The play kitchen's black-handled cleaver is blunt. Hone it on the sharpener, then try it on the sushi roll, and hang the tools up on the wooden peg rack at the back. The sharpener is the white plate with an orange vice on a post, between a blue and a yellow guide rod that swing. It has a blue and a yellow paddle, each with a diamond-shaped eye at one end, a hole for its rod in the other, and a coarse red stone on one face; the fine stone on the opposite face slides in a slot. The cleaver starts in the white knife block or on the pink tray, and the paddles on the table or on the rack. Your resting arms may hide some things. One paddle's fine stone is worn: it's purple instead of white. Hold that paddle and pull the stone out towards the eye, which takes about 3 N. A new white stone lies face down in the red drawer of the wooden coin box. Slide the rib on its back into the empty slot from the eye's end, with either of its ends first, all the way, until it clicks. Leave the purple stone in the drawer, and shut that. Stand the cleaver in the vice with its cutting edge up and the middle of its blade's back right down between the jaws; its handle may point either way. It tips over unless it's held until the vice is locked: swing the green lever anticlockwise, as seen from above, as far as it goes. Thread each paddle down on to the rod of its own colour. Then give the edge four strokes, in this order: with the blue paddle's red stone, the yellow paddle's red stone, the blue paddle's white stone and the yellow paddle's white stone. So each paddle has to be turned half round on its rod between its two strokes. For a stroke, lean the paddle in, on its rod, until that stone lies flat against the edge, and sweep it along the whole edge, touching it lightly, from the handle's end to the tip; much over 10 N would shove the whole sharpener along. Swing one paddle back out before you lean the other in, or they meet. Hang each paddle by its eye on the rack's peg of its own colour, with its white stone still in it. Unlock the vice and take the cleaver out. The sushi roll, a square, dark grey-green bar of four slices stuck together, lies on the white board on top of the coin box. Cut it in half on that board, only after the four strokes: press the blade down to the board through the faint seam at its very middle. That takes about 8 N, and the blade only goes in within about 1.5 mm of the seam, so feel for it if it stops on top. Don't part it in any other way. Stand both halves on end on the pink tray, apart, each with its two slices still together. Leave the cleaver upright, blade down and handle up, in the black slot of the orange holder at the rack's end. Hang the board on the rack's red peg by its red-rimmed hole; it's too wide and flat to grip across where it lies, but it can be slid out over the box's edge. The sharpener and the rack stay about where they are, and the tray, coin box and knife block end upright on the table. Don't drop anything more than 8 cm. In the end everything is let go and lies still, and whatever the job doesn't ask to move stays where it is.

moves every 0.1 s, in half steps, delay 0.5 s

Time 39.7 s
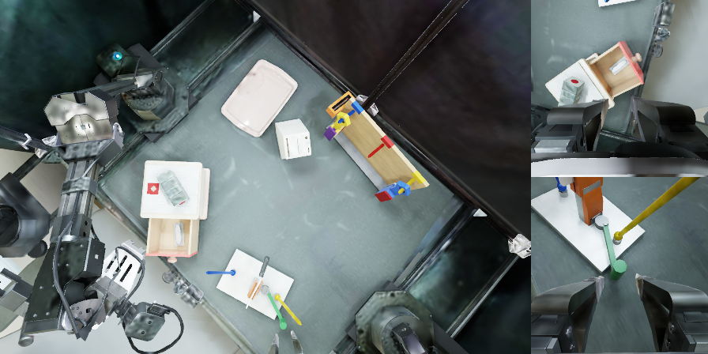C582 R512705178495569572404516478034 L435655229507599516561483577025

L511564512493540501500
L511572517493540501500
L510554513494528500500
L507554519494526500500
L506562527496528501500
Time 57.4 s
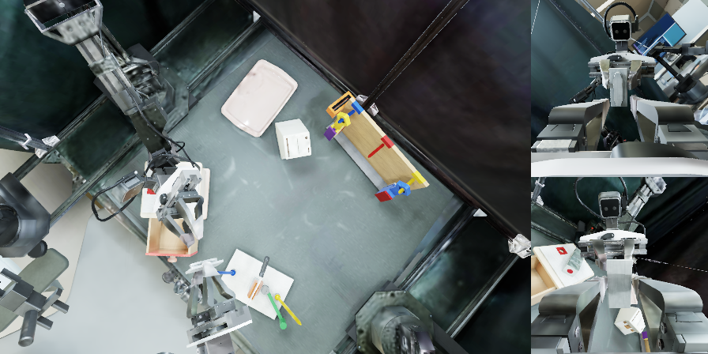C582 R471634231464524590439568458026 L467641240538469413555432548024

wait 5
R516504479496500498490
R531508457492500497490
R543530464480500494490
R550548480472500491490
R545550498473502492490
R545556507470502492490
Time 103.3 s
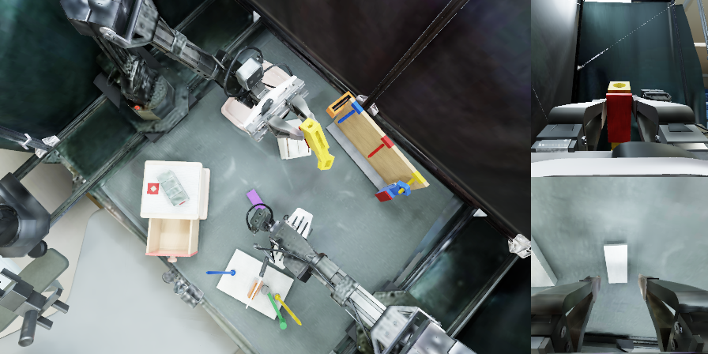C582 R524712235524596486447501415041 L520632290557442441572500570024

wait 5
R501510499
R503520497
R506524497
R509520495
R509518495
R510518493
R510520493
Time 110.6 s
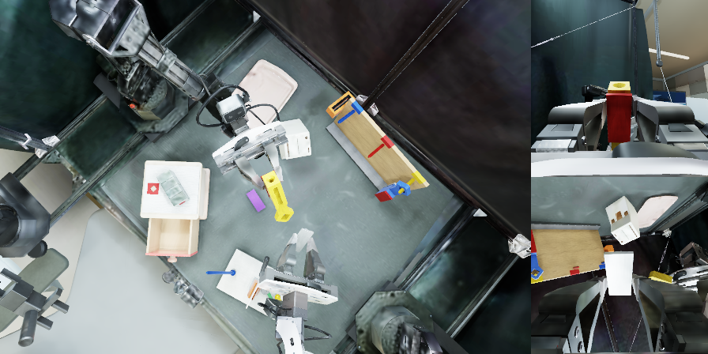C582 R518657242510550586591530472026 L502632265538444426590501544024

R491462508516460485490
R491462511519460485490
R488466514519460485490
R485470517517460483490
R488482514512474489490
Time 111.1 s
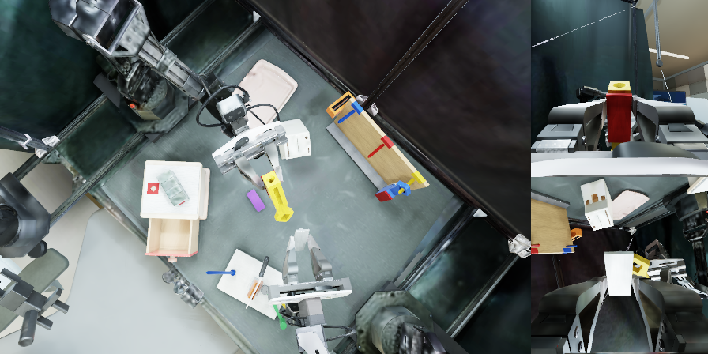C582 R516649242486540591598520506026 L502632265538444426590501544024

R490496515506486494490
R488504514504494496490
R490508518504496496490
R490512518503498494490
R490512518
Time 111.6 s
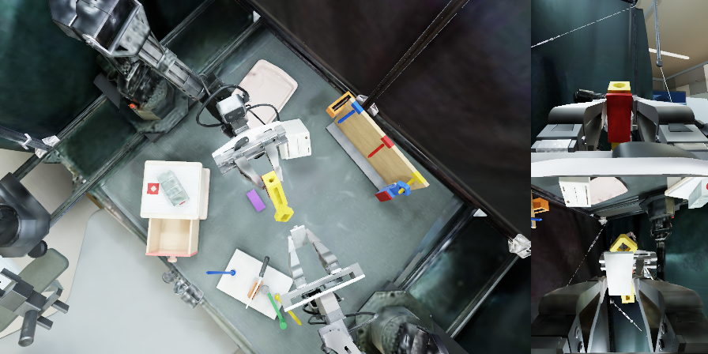C582 R514643244464532587593507536026 L502632265538444426590501544024

R490512518503498497490
R490510518
R493508513
R494506508
R494506506
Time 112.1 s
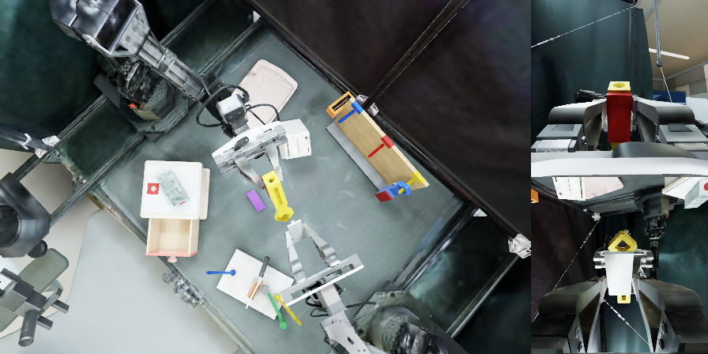C582 R513643247460531586591504541026 L502632265538444426590501544024

R494506506
R496506504
R496504504
R497502503
hold
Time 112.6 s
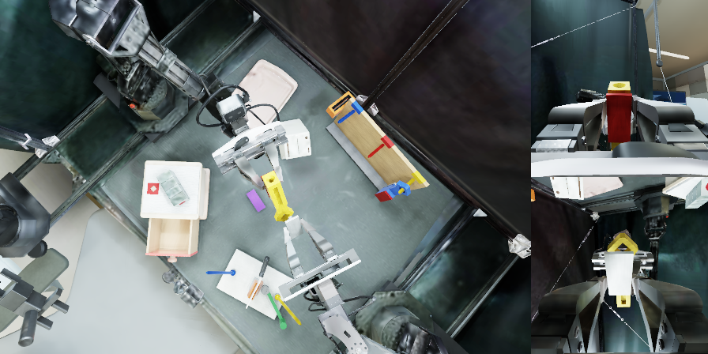C582 R512644248459530586591504542026 L502632265538444426590501544024

hold
hold
R500496503
hold
hold
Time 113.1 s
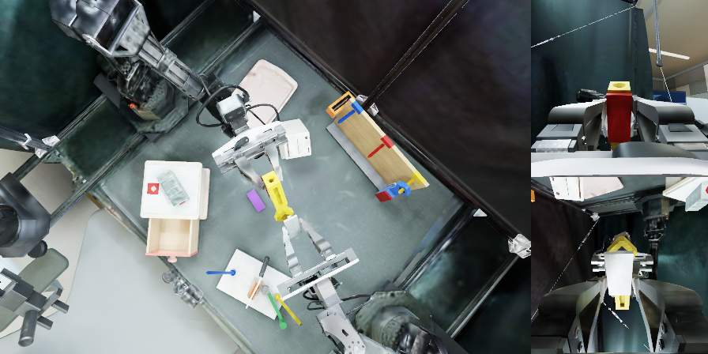C582 R511645249459530586591503542026 L502632265538444426590501544024

hold
hold
hold
hold
hold
hold
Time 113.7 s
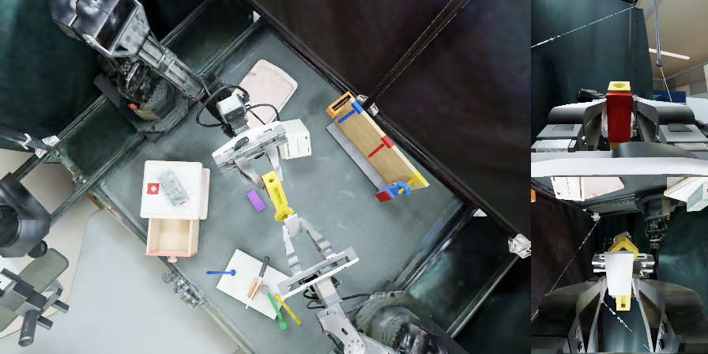C582 R512645249460530586591503541026 L502632265538444426590501544024

hold
R494500506
R490502510
R487504512
R491502511
R491502511
R494504514
R493504513
R497504508
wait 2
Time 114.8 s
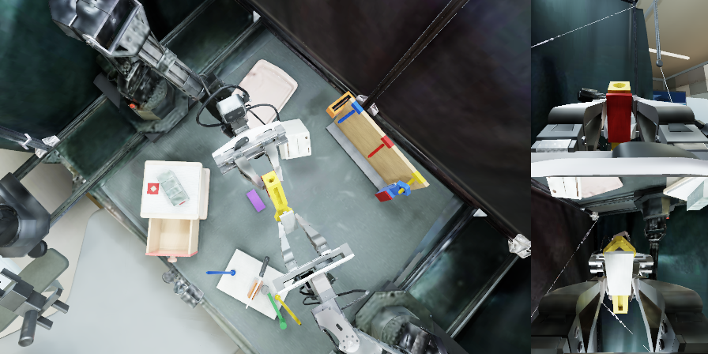C582 R510645251460530586591503542026 L502632265538444426590501544024

hold
hold
R499496501
R498494504
R498492507
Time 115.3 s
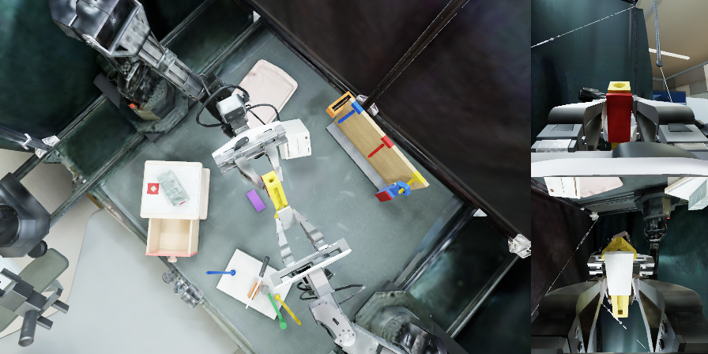C582 R509646253460530586591503542026 L502632265538444426590501544024

R498492507503500500490
R496496510
R494500511
R495504513
R495506513
R498506510
R497504506
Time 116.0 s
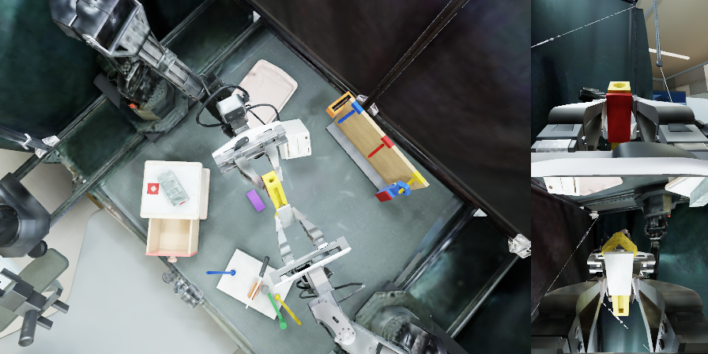C582 R508645254460529587591503541026 L502632265538444426590501544024

R498500507
R498496507
R498492510 L500496497
R498490510 L499498496
R498486510 L500500494
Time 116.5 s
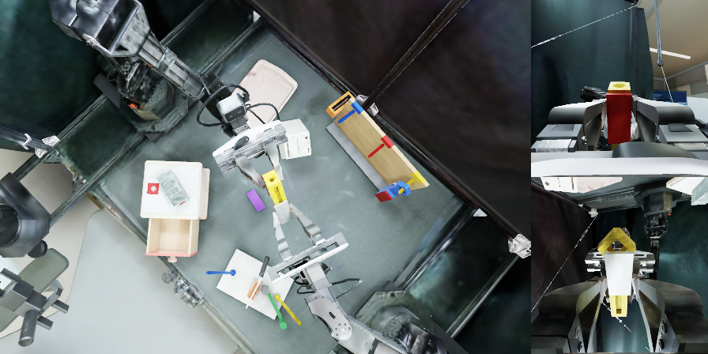C582 R507645256459528587591503542026 L502633266538444426589502545024

R500500500 L500502494
R500500500 L500502494
L500504494
L502502496
L500500497
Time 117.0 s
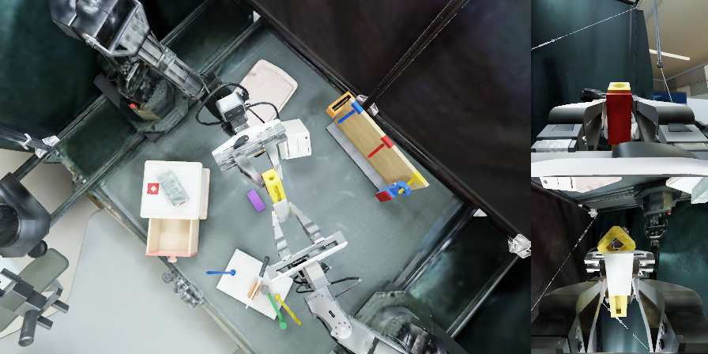C582 R507644256459529587591503542026 L502632266538443427589501545024

R500498500 L500500497
R498492504 L501500499
R497490506503500500490
R496484507
R497482511
R497482511
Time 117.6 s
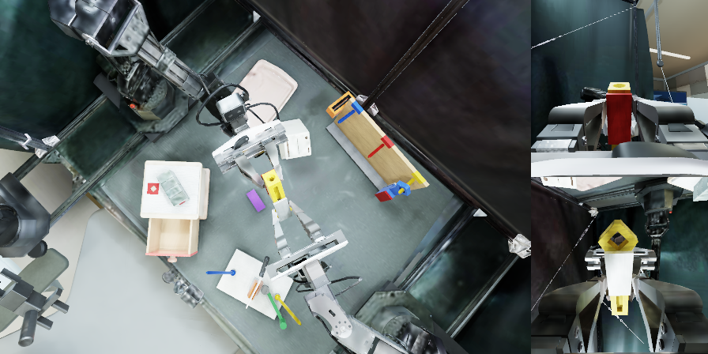C582 R507643257460529587591503541026 L502632266538444426589502545024

R496482510
R496482510
R496486510
R497486508
R496486510
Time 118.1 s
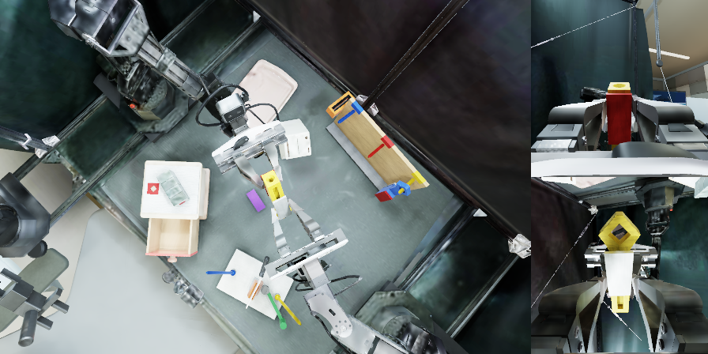C582 R506641258459528587591503541026 L502632266538444426590502545024

R496486510
R496484510
R496484510
R496484510
R496486510
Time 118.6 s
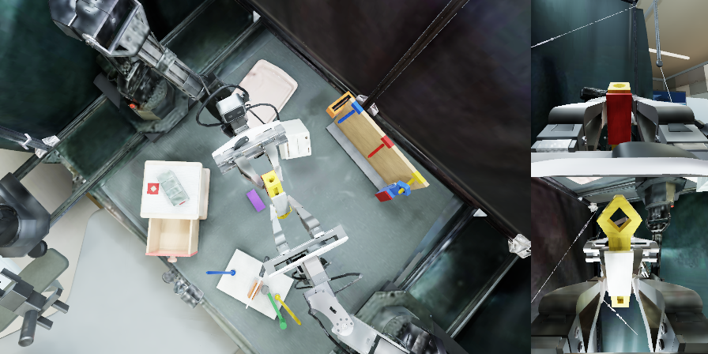C582 R506638259460528587591503541026 L502632266538444426590501544024

R496484510
R496486510
R496486510
R496484510
R496488507
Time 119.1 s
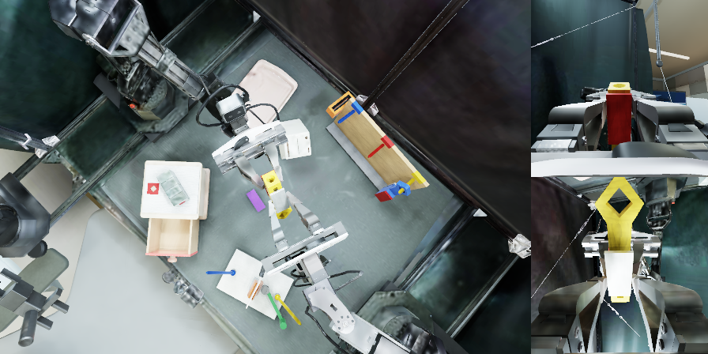C582 R505635261460528587591503541026 L502632266538444426590501544024

R496490507
R496486510
R497486508
R496484510
R500500500 L502504496
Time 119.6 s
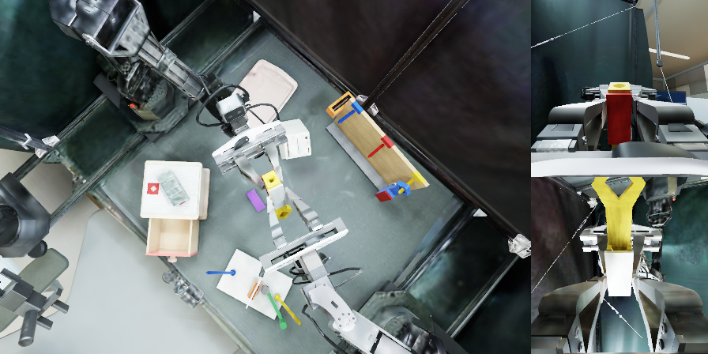C582 R504632262459528587591503541026 L502632266538444426590502544024

R500500500500500500490 L502504496
L500506494
L502506496
L500506494
L500506494
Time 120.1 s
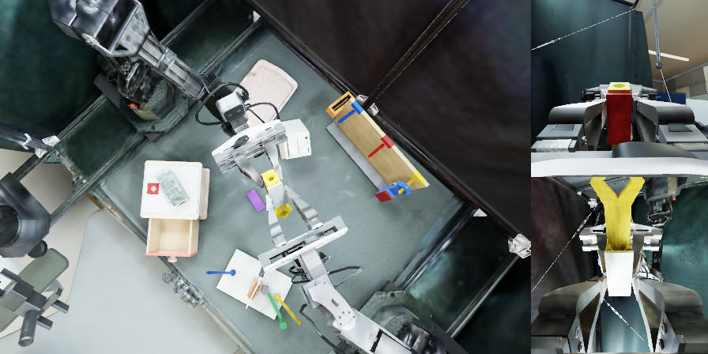C582 R504632263460529587591503541026 L502631266537443427590501544024

R500498500500500500526 L500504494
R500498500500500500526 L500504494
R497498500500498500522 L499504496
R497496500500498500505 L496498498
hold
hold
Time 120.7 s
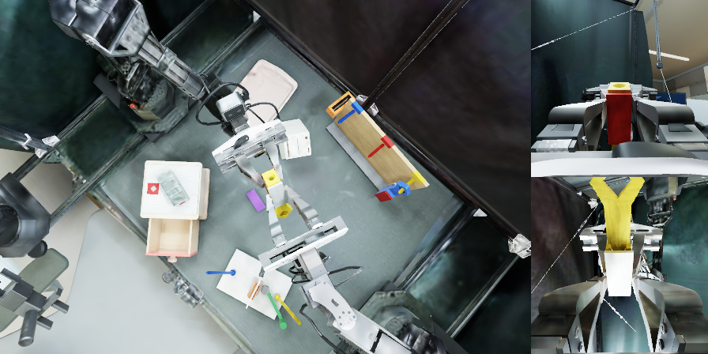C582 R504632263460529587591503541028 L502632266537443427590501545024

hold
hold
hold
hold
hold
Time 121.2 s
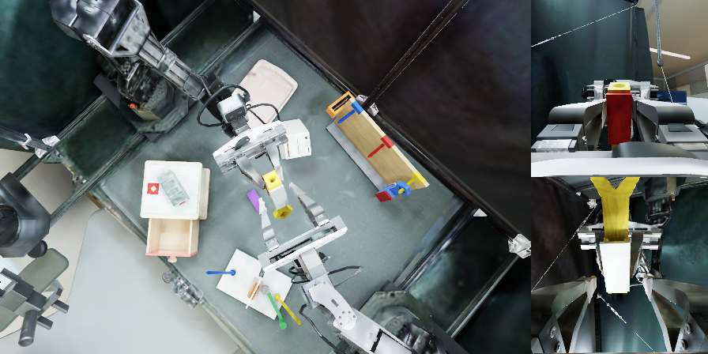C582 R504632263459529587591503542051 L502633266538444426589502545024

R513494476 L492510518494500506490
R524486453 L486522535488500511490
R526492434500504511489 L494520528480502522490
R519504427499506523489 L508514517474504533490
R509522442499508531493 L517510503471504539490
R503528456499510534500 L513510493471506539490
R499534465501512535500 L516512493471506539490
R498534466501512535500 L519512493472506540490
R497538467502512534500 L520510495472504540490
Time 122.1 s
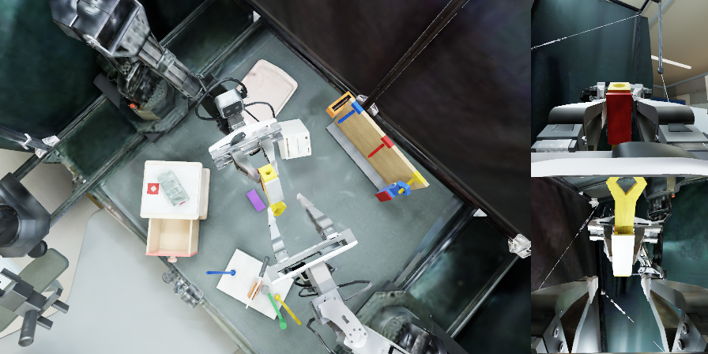C582 R507630257460527588592508539045 L501633269541441431590512543024

R494540467502512534500 L519506493471504539490
R492540472501512535500 L510502496481502524490
R494536476501510533500 L506498500491502511490
R496528482501508521500 L504496502
R494520494503504511500 L503494503
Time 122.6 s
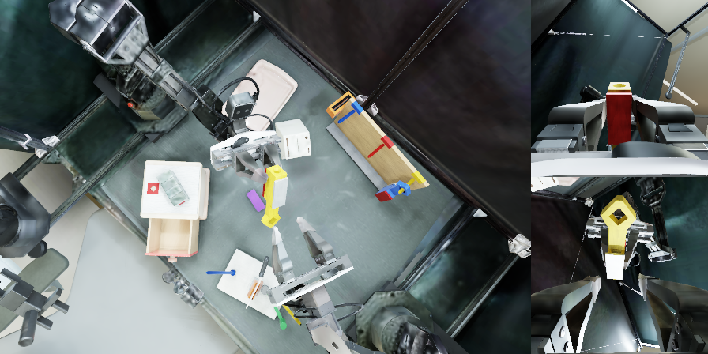C582 R508635248463516592588539529041 L504633268556440443582548530024

R494516503501502507500 L501492504
R494514508 L501494504
R495512513500500503500 L500494503
R495510515500502506500 L501494501
R495508515 L503498503
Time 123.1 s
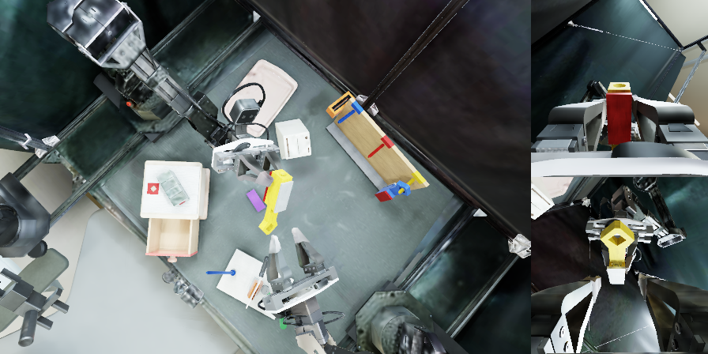C582 R507639245467508594579557522041 L505634267562442447577559525024

R497504508 L503498503
R498502504 L501498504
hold
hold
hold
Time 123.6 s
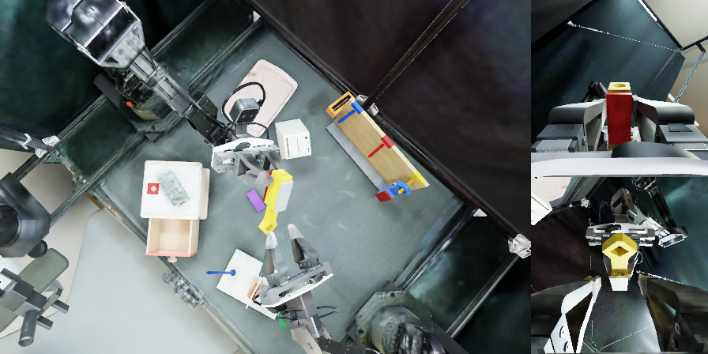C582 R505642247468507594577560522041 L505633267562442447577559524024

hold
hold
hold
hold
R497502514
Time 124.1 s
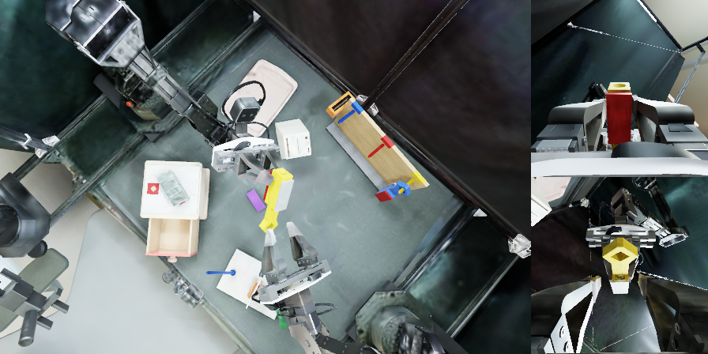C582 R505642247468507594577560522041 L505633267562442447577559524024

R492504524500502503500
R492500524
R491500520
R490500518
R490500518
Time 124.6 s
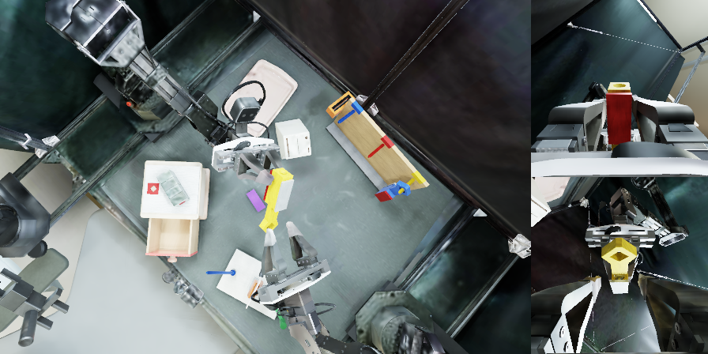C582 R505642248468507594576561522041 L505633267562442447577559524024

R494498511
R493498510
R494498511
R493498515
R494498514
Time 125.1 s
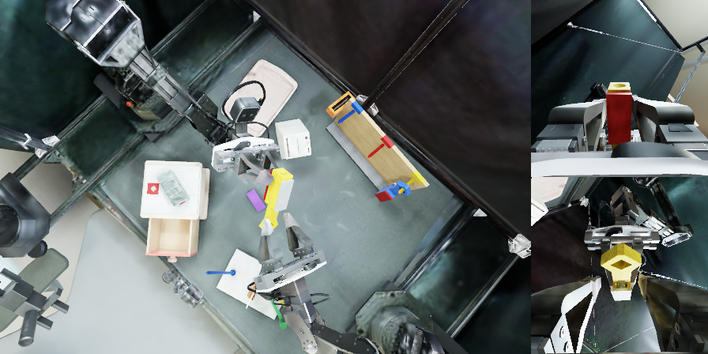C582 R504643253469506595576561521041 L505633267562442447577559524024

R494498508
R497498503
hold
hold
R499498501500500500460
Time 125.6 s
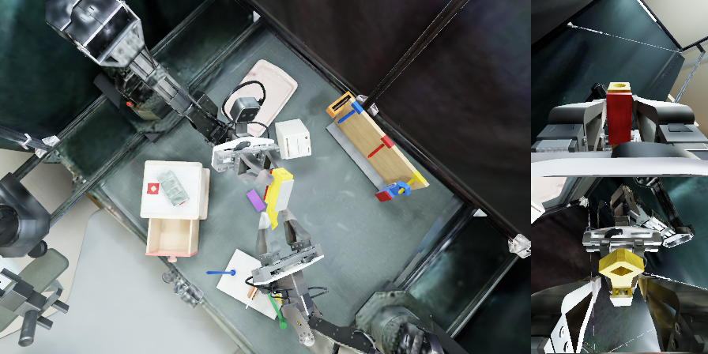C582 R503643255469506595576561521041 L505633267562442447577559524024

R500498500500500500460
R500498500500500500473
R500500500500500500479
R500500500500500500479
R500500500500500500479
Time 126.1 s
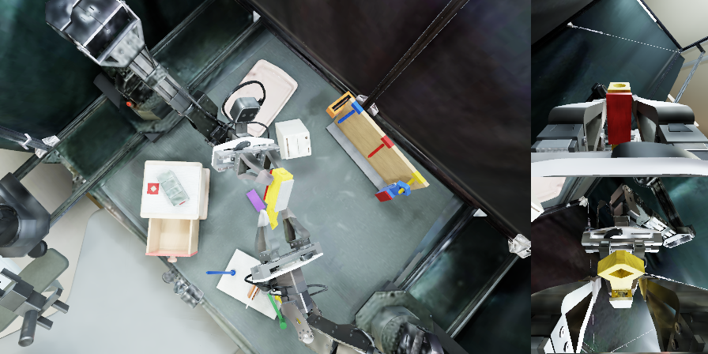C582 R502643256469506595576561521034 L505633267562442447577559524024

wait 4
L499502499500500500519
L499500499500500500519
L499500499500500500516
hold
L503504500
hold
hold
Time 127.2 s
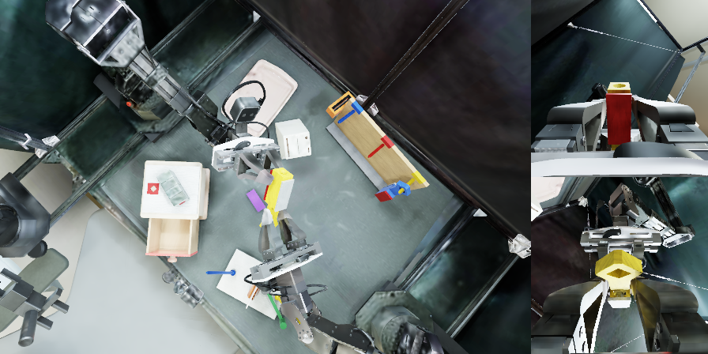C582 R502643256469506595576562521022 L505633267562442447577559524039

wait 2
L483520514
L464536529
R506502483488502514490 L474556516510498504500
R512506466477502525490 L496566498521494510500
R514504454472502532490 L523574475532492516500
R513502449471500533490 L538572461538492519500
R511504462478500523490 L535554464528496515500
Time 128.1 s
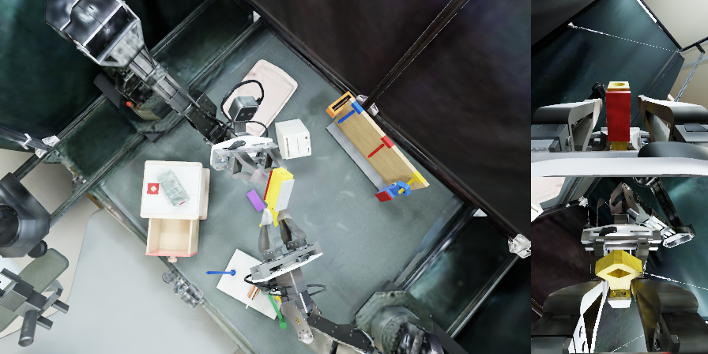C582 R502643256469506595576562521022 L503636270562442447577560524041

R514506462477502525490 L536546460529496513500
R514510457475502529490 L538552456534496515500
R511506462480500522490 L528542463525498512500
R511506459478500523490 L528546463528498512500
R515510455472500529490 L531554460535498514500
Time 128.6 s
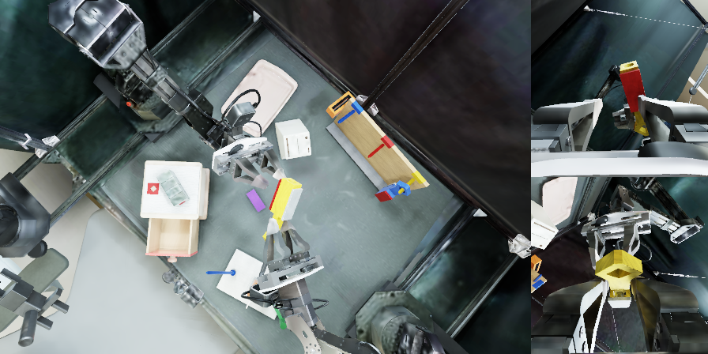C582 R504643251469516594564576508022 L505648267569458441570561538041

R516512447469500535490 L532564456541500517500
R516512444468500536490 L531568457543502520500
R516512444467500535490 L525566462543502520500
R516512447467500535490 L522564465543504517500
R516514447467502535490 L515564466543506517500
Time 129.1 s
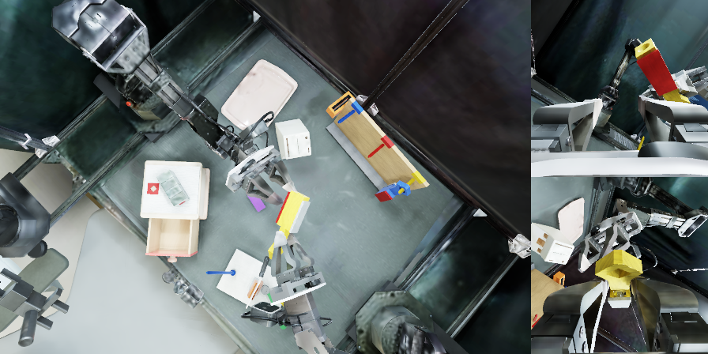C582 R507644244467525591549587493022 L512658260574479436562558553041

R514514445465502536490 L511564471542506518500
R514516445467500535490 L503560475542508518500
R514516445467500535490 L501556477541508517500
R514516445467500535490 L498552483541510517500
R513516444467500535490 L493550484541512519500
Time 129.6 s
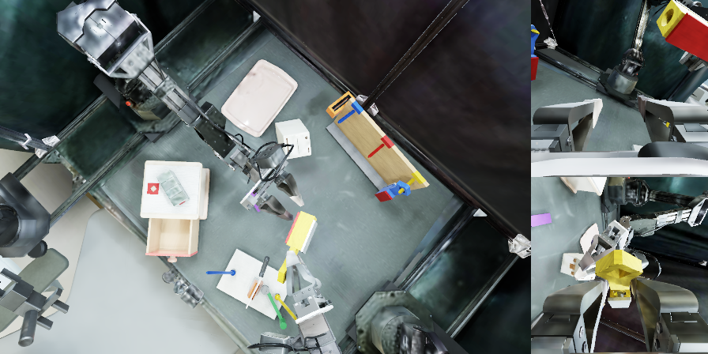C582 R512645233460537584521593469022 L518675253575515435554544572041

R513516444467498532490 L490546490541512519500
R513518444467498532490 L487544493541514517500
R511516445467500535490 L482538495539516518500
R510516444467500535490 L479534498538516519500
R511518445467498532490 L475530499536518521500
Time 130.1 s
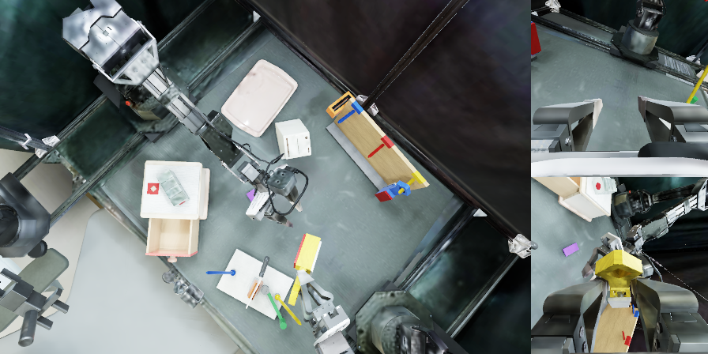C582 R515646224452544576498586449022 L518687250568543440553529580041

R513518447468498530490 L473528504536518521500
R513518447468500530490 L470520506533518521500
R511516445469500532490 L467516509533518521500
R511516445469498532490 L464514512535520522500
R513516447471498530490 L463512513535520522500
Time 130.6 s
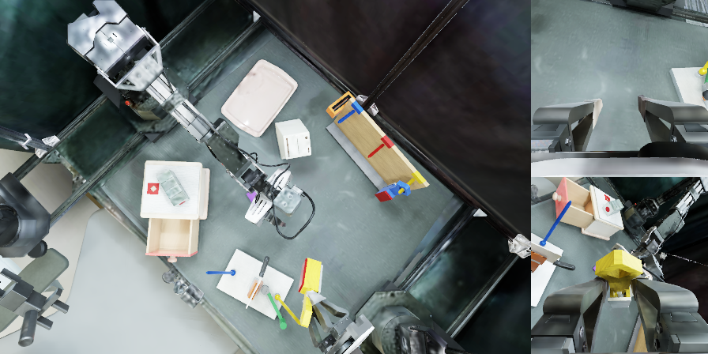C582 R519648213439546564473565429022 L514699252551572454559510580041

R513516449471498530490 L461508515533522523500
R511518448471498530490 L460508516533522523500
R511516451472500529490 L461506520531522523500
R511514454478498526490 L463506519526520522500
R507512463487498518490 L473502512518516516500
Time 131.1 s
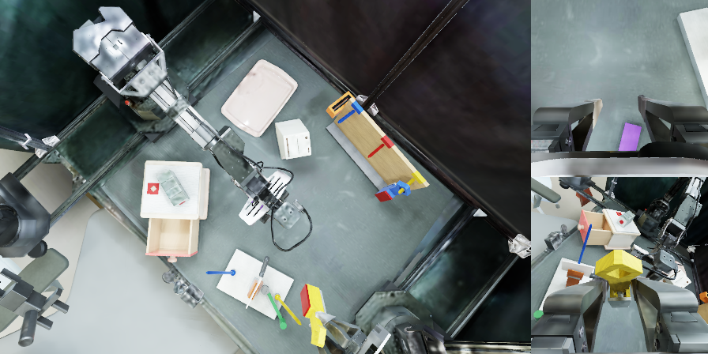C582 R523649203429543556458538417022 L507704256534589469567500574041

R502516476494498511490 L483502505514512512500
R496520487497498506490 L486504502510508510500
R497522491500498503490 L489506500508508509500
R496520490500498503490 L493504498506508506500
R495518489 L493504498506508506500
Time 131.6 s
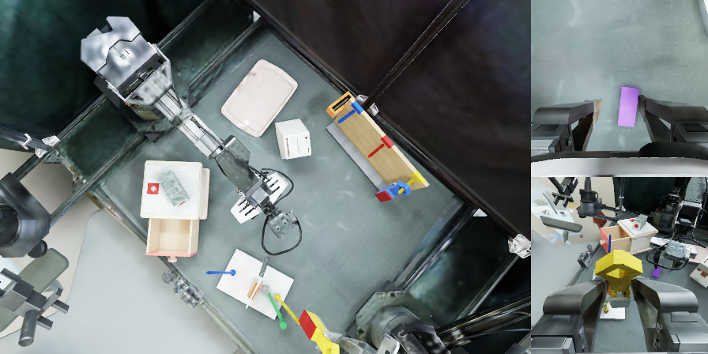C582 R526651193419537547452505413022 L498707262513598488578497563041

R495518489501498501490 L492504497506506506500
R496520490501498501490 L492504497506506506500
R496518490 L496502496503506503500
R495514491 L500498492
R496510493 L503494489
